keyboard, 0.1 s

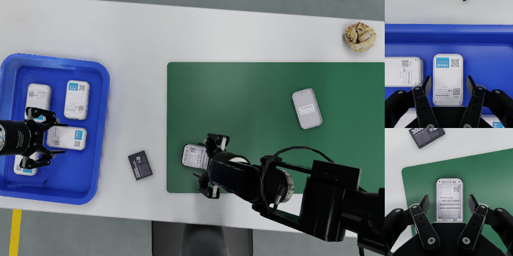R 12 643 -72, -42 91 8, 18 0 98, 74. L -347 660 -20, 33 94 -4, -11 0 -99, 67. Camera 695, -1 100 1, 100 1 0

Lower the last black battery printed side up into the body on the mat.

L> r1 x1
